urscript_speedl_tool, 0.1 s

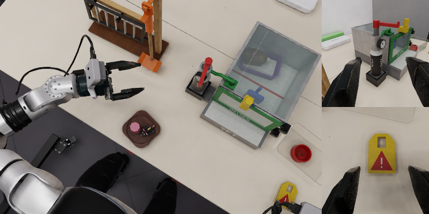R 328 802 -74, 28 77 58, 90 0 -44, 60. L -54 650 227, 99 0 17, 17 0 -99, 55. Camera 849, 0 97 24, 100 0 0

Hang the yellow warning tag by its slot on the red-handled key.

speedl(in_tool([-0.006, -0.002, 0.089, -0.04, -0.06, 0.05]), a=5) # right
rq_move(65) # right
speedl(in_tool([0.000, 0.000, 0.000, 0.00, 0.00, 0.00]), a=5) # left
rq_move(85) # left
